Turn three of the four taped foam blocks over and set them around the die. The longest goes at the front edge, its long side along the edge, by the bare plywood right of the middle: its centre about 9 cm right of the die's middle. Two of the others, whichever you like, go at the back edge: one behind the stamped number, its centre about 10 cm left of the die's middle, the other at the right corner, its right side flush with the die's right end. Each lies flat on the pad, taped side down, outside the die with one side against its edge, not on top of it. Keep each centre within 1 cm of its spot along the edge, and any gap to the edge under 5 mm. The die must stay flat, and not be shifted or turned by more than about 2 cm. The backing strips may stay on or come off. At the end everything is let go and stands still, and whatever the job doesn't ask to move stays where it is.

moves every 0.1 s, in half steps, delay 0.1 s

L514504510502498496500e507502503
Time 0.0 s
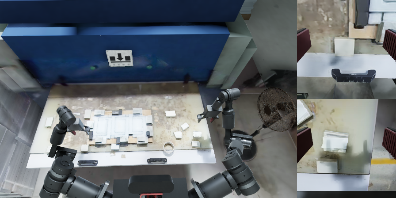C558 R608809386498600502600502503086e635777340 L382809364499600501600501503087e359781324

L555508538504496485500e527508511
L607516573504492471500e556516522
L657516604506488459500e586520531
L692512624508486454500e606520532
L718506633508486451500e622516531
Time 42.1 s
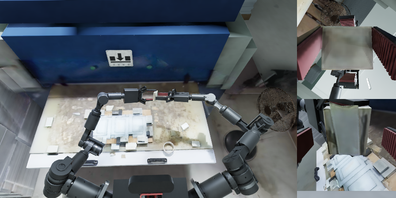C558 R515762416404520518526559576084e659746342 L515764420595524518509420559059e400780339

R543476493e529494478 L476472521513504527500
R552468491498502501500e535492474 L470466530517506532500
R556466494 L470462537519506535500
R558470492 L470462545517506537500
R550474495 L475464541517506532500
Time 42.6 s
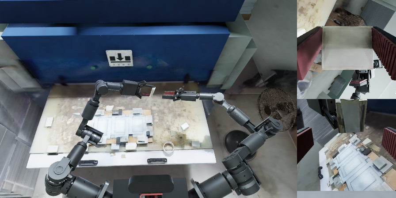C558 R528753414404519519526560576084e667743337 L508757427585549518537419546059e400762352

R541476496e517506482 L479468536515504526500
R524488496e505518489 L489482519507502514500
R509498499 L497492507
hold
hold
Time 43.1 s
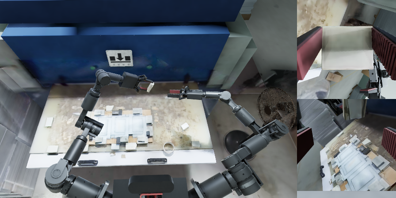C558 R533750413404519519527560576084e670742334 L506753431579558520547421540059e403749358

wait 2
L507526503502500506500e509502499
L522594512504500524500e531502496
L532676519510502547500e561502490
L525730519519506567500e585502483
L502746521528512580500e603502474
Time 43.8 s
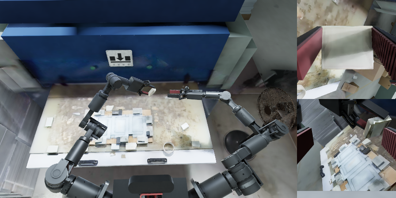C558 R533750413404519519527560576084e670742334 L509779435563574523565433535059e410749356

L472714526535518587500e607500466
L455662533541522586500e606498457
L450596541541522576500e589502457
L463544535535520559500e572500461
L478512525523514538500e545500474
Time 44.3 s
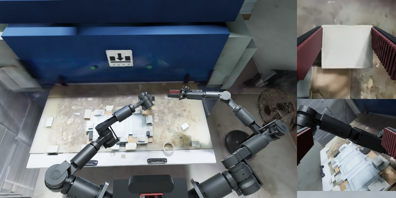C558 R533750413404519519527560576084e670742334 L500822445504587549600493504059e434750348

L496502508507506514500e519498489
hold
hold
hold
hold
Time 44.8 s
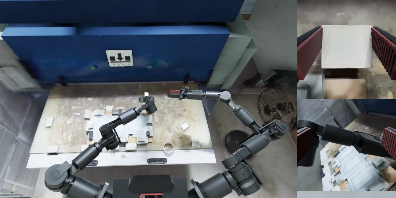C558 R533750413404519519527560576084e670742334 L499823446499585552600500502059e439751344

L502530492e497518492
L503586476e497546481
L501602470e494550477
L498560479e495530486
L498516494
hold
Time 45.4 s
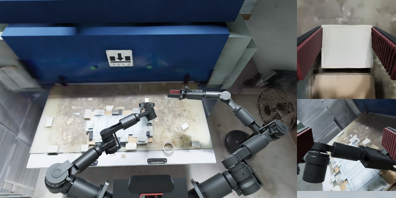C558 R533750413404519519527560576084e670742334 L499837442499585552600500502059e439756342

hold
hold
L502502499
L502502496
L502502496
L501502497
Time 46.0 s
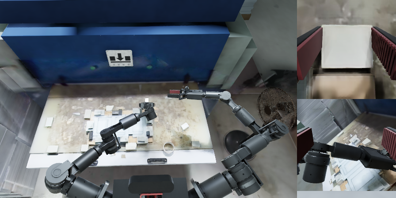C558 R533750413404519519527560576084e670742334 L499837442499585553600500502059e439757341

L501502494
L501502494
L499504496
L499504496e488494508
L501502494e488492511
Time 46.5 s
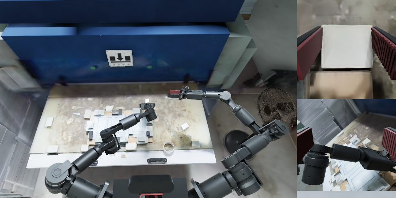C558 R533750413404519519527560576084e670742334 L500837441500585553600499502059e438757342

L498502497
hold
L499502496
L498502494
L499502496
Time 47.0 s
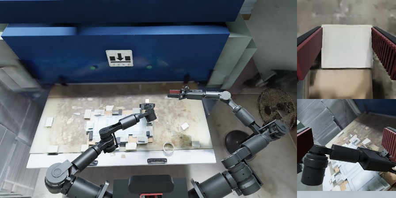C558 R533750413404519519527560576084e670742334 L500837440500585553600499502059e437756343

hold
Le493494507
Le493494507
L496500501
hold
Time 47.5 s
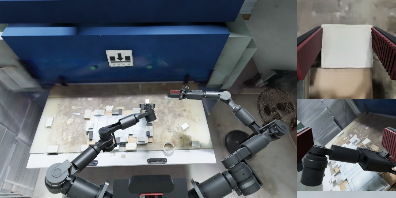C558 R533750413404519519527560576084e670742334 L500837440499585553600500502059e436756343

hold
L499502498
L499502496
L499500496
L499502496
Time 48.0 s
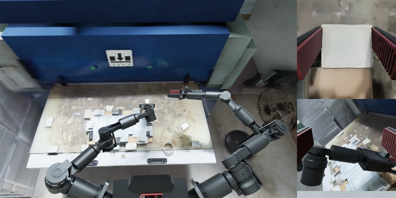C558 R533750413404519519527560576084e670742334 L500837440500585553600499502059e436756344

hold
hold
hold
L499500498500500500516
L499500498500500500516
L499502498500498500513
